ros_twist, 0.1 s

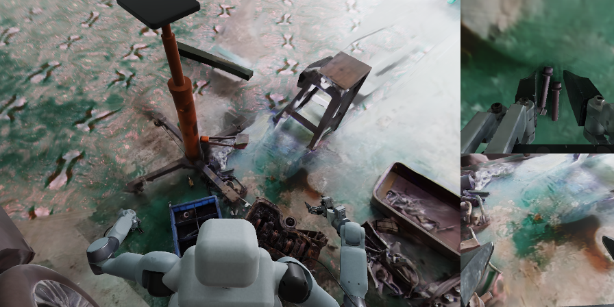R 428 -456 396, 76 29 -58, 38 -93 3, 101. L 340 607 21, 10 14 -98, 80 -60 0, 25. Camera -86 -3 1631, 54 1 -84, 3 -100 1

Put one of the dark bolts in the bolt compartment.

right_twist: {linear: {x: 0.000, y: 0.000, z: 0.000}, angular: {x: 0.00, y: 0.00, z: 0.00}}
right_gripper: {position: 0.101}
left_twist: {linear: {x: 0.002, y: -0.006, z: -0.021}, angular: {x: 0.00, y: 0.00, z: 0.00}}
left_gripper: {position: 0.024}
